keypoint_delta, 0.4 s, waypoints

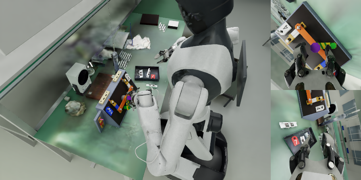R 169 794 922, -85 34 -41, -50 -77 39, 36. L -34 861 604, -34 73 59, 13 66 -74, 62. Camera 995, 0 79 62, 100 0 0

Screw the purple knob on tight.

R500500500502503498498496502 L510520485501473559462436510
